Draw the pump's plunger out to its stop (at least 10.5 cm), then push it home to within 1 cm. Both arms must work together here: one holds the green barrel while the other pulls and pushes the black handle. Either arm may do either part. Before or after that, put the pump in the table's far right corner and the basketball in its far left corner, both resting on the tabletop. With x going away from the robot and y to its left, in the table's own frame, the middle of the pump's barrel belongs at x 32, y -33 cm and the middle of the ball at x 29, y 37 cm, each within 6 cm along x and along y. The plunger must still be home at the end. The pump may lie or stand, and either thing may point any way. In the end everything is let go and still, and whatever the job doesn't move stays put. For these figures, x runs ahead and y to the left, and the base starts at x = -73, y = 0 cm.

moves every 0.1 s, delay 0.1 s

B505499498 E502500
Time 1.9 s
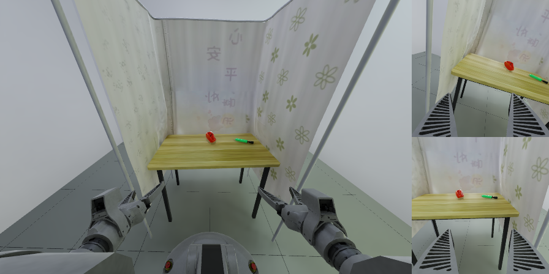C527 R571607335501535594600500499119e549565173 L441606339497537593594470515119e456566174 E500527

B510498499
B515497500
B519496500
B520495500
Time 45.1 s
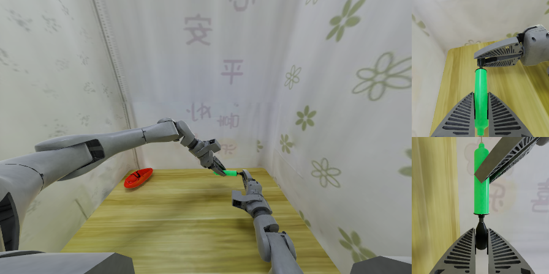C527 R556620375506513599499401513024e564599206 L529620373564577508498513401027e412536312 E500527

R497500501
hold
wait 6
R499499501501500500536
R500499501501500500536
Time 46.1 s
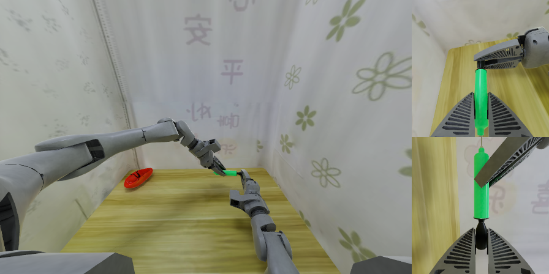C527 R555620376506513599500401513027e563599207 L529620373564577508498513401027e412536312 E500527

R500500500500500500530
R500500500500500500507
hold
hold
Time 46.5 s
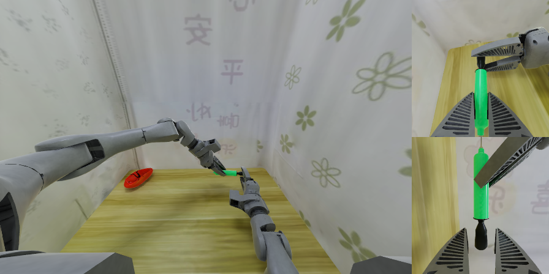C527 R555620376506513599500401513059e563598206 L529620373564577508498513401027e412536312 E500527

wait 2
R503499491
R505498481
R510497464 L509500503500498500490
R513496452 L518501507499495500490
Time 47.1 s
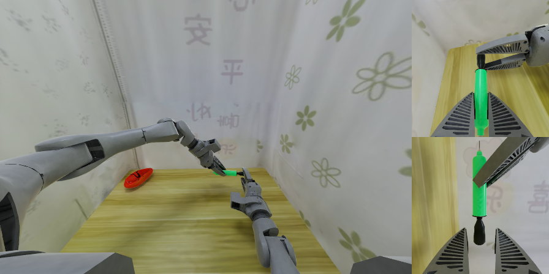C527 R556618369506512599500401512059e565594200 L530620373564577509499513401027e414537313 E500527

R513498448 L534504513498490500490
R513499448 L545508516498487500490
R510501460 L552514515497486500490
R507503471 L553519515497486500490
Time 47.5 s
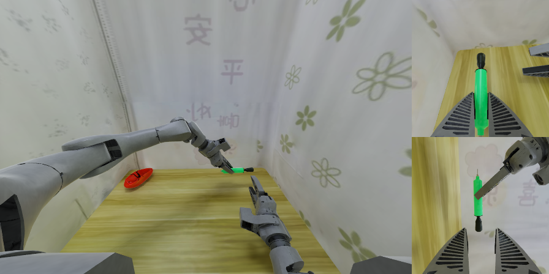C527 R560616352506512599500401512059e569584186 L543622380562577517513511401027e423540317 E500527

R505502486 L552526514497486500490e553530509
R503502495 L551530512497487499490e555531504
L542537507497489500490
L535537506498491500490
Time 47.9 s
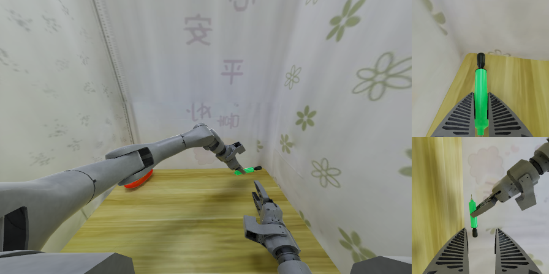C527 R561616347506513599499401513059e571579182 L562632387558577526533507406027e442549321 E500527

L522530505499495500490
L513522502499498500490
L505517502
L503514501
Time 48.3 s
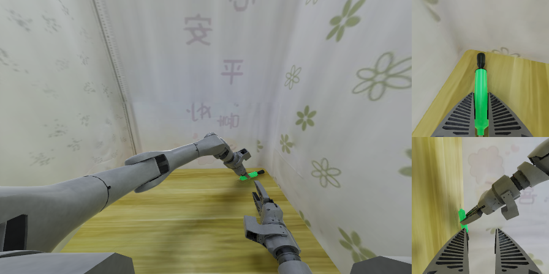C527 R562616347506513599500401513059e571579182 L570642389556578528539505408027e453554320 E500527

L501509500
L500504500e500506498
L500502500
L500502498
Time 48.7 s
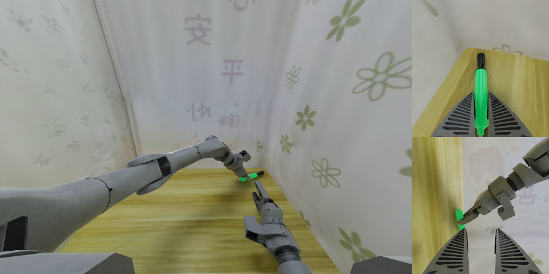C527 R562616347506513599500401513059e571579182 L570645390556578529539505408027e454556319 E500527

hold
hold
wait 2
L500501501500499500530
L500501501500499500530
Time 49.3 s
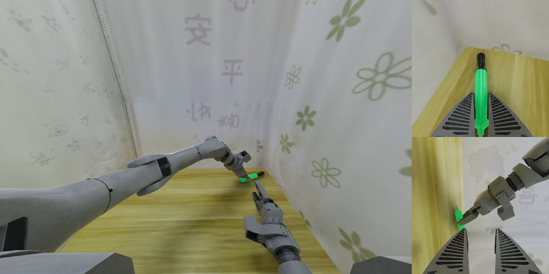C527 R562616347506513599500401513059e571579182 L570645389556578528539505408028e454556319 E500527

L500500501500500500526
hold
hold
hold
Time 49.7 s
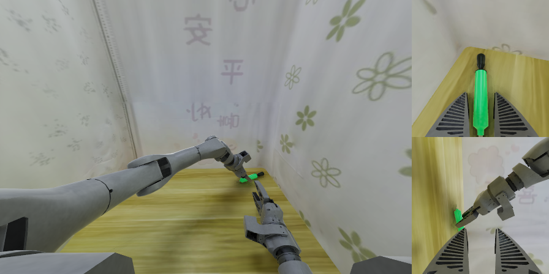C527 R562616347506513599500401513059e571579182 L570645389556578528539505408054e453556319 E500527

hold
L497491499
L494482497
L487468494
L482459492
L478458492
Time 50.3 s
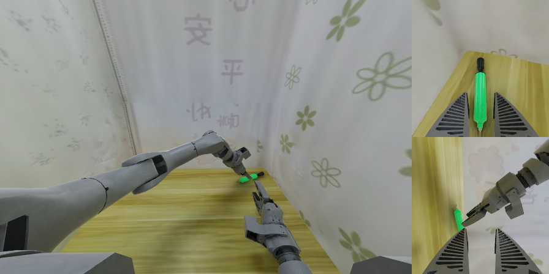C527 R562616347506513599500401513059e571579182 L566634387556578528539505408054e448555320 E500527

L477459491
L481469493
L486479495
L493490497
